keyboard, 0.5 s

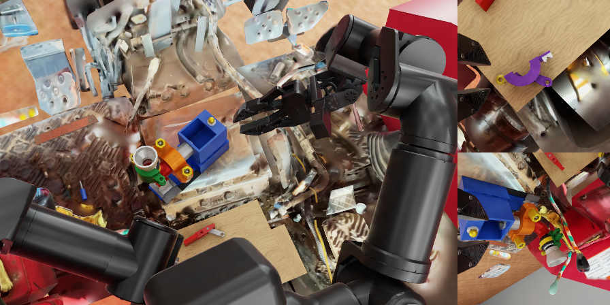R 29 877 501, -88 47 -10, -47 -79 39, 28. L -131 1036 156, -2 100 -1, -36 -1 -93, 31. Camera 1167, 0 90 44, 100 0 0

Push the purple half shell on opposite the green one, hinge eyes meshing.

R> x1 L> d9 f3 s9 i1 q1
